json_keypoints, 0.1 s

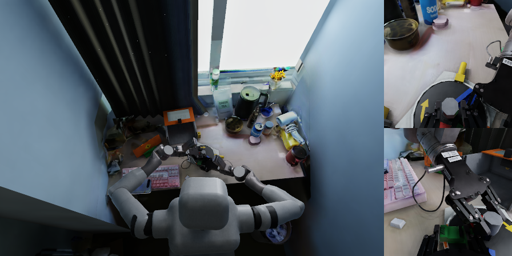R 388 -24 35, 42 86 -28, 90 -44 0, 41. L 444 -44 60, 13 -86 -50, -99 -15 0, 33. Camera -105 27 1335, 50 -1 -87, -5 -100 -2
{"right": {"points": [337.6, -127.9, 68.4, 361.0, -11.1, 34.9, 415.4, -37.7, 34.8]}, "left": {"points": [427.6, 58.7, 119.8, 417.2, -48.3, 60.2, 470.0, -40.0, 60.1]}}

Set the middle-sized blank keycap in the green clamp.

{"right": {"points": [337.5, -127.9, 68.3, 365.8, -13.4, 34.9, 410.7, -35.4, 34.8]}, "left": {"points": [425.5, 74.3, 137.3, 414.5, -32.3, 77.0, 467.9, -24.2, 77.0]}}
